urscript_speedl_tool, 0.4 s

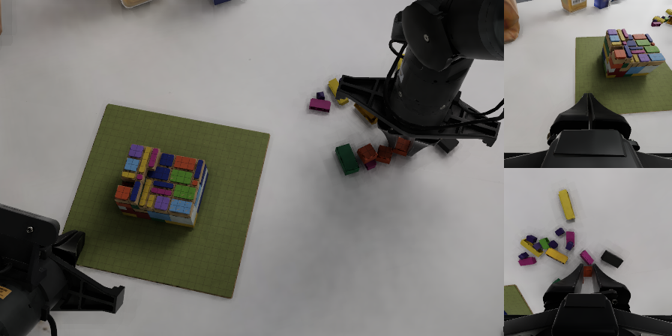R 152 674 326, 0 100 0, 93 0 -36, 14. L -203 674 211, 21 70 68, 96 0 -29, 0. Camera 688, -2 92 40, 100 2 0

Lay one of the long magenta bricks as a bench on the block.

speedl(in_tool([-0.004, 0.001, -0.041, 0.00, 0.01, -0.04]), a=5) # right
rq_move(233) # right
speedl(in_tool([-0.007, 0.000, 0.008, 0.00, -0.01, 0.00]), a=5) # left
rq_move(255) # left
